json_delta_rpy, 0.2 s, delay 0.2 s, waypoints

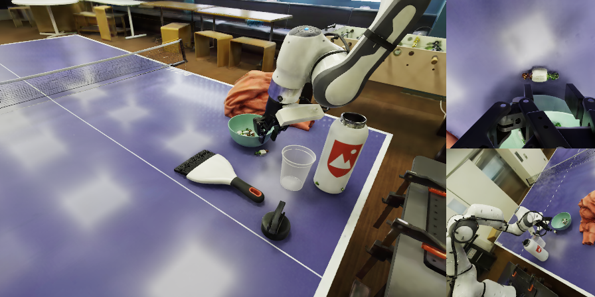R 606 -35 76, 18 -8 -98, 50 87 2, 41. Camera 328 588 506, 48 -65 -58, -79 -61 2

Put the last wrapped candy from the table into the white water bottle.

{"arm": {"position": {"x": -1.3, "y": -1.1, "z": 0.1}, "rotation": {"roll": -1.2, "pitch": -0.2, "yaw": -0.6}, "grip": 0.48}}
